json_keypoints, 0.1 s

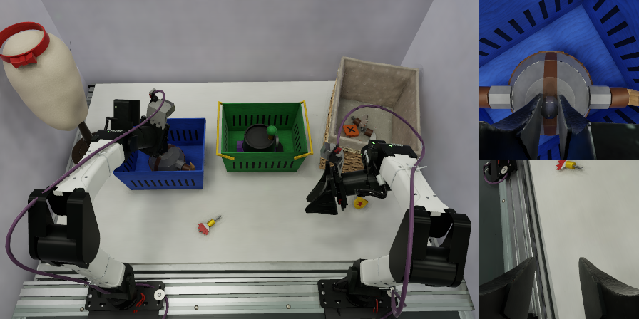R 194 -178 166, 2 93 -35, 85 -20 -49, 43. L 399 227 127, 60 -37 -71, -52 -85 1, 15. Camera -162 3 941, 53 0 -85, -1 -100 0
{"right": {"points": [191.4, -290.5, 208.3, 167.2, -171.9, 181.0, 220.5, -184.7, 150.5]}, "left": {"points": [326.9, 271.5, 212.2, 389.7, 212.0, 127.2, 407.9, 242.0, 127.0]}}

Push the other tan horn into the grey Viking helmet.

{"right": {"points": [191.4, -290.5, 208.3, 167.0, -171.9, 181.0, 220.7, -184.8, 150.3]}, "left": {"points": [336.7, 271.8, 180.3, 404.0, 216.9, 96.9, 414.6, 233.9, 96.6]}}
